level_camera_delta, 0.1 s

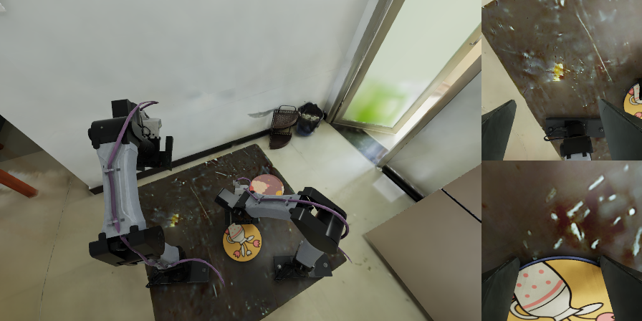R 6 810 303, 0 93 38, 100 -1 4, 85. L -282 519 378, -4 89 45, 100 2 5, 87. Camera 827, 0 79 62, 100 -1 0

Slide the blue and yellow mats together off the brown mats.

R493494509503501502501 L500500500500500500467
